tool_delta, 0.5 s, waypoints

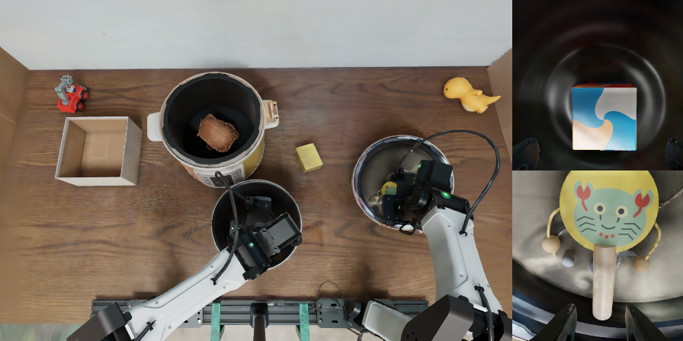R 364 779 108, 10 99 10, 99 -9 -11, 32. L -10 766 56, 0 95 32, 100 3 -9, 79. Camera 858, -1 96 27, 100 1 0

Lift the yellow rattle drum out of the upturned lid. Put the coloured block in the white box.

R492498523501501500499 L485497548500498501499
